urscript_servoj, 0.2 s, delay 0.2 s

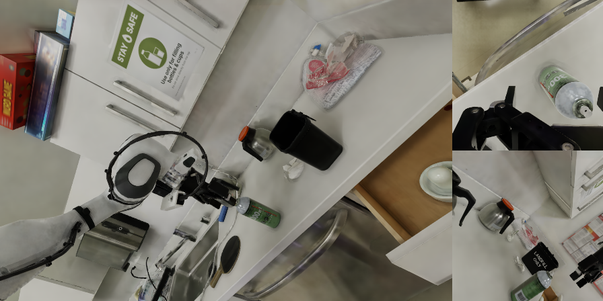R joints 4 -14 -1 -131 8 113 4, 446 53 230, -9 12 -99, 11 99 11, 88. Camera 200 -488 454, 61 75 -23, 23 -46 -86
servoj([0.0666, -0.2410, -0.0106, -2.2922, 0.1331, 1.9686, 0.0782])
rq_move(0)

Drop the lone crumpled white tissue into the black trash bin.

servoj([0.0393, -0.0933, -0.0041, -2.1328, 0.0493, 2.0329, 0.2940])
